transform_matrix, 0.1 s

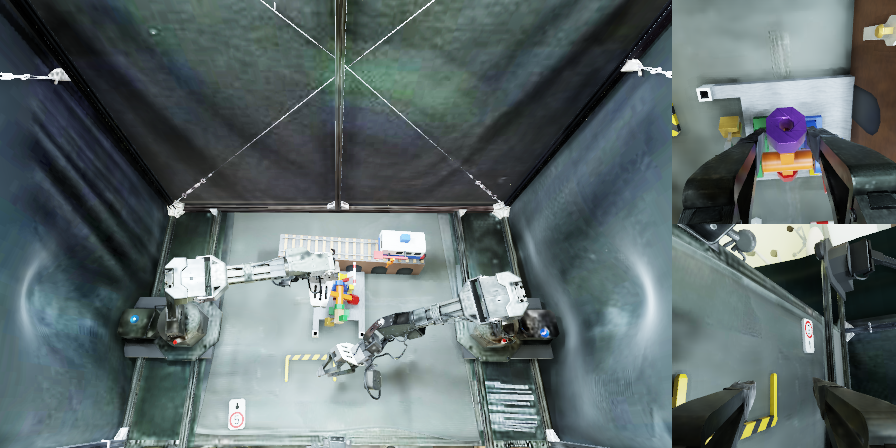R -143 32 101, -50 73 -46, 1 54 84, 44. L 84 55 148, 0 17 -99, 100 -4 -1, 30. Camera -228 7 1228, 44 0 -90, 0 -100 0
right matrix: -0.863 0.006 -0.505 -0.143 -0.422 0.540 0.728 0.032 0.277 0.842 -0.463 0.101; gripper: 0.044
left matrix: 0.045 0.999 0.001 0.084 0.984 -0.045 0.173 0.055 0.172 -0.007 -0.985 0.148; gripper: 0.030

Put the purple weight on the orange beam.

right matrix: -0.863 0.007 -0.505 -0.143 -0.422 0.540 0.728 0.032 0.278 0.841 -0.463 0.101
left matrix: 0.046 0.999 -0.002 0.084 0.985 -0.045 0.169 0.053 0.169 -0.010 -0.986 0.146; gripper: 0.017
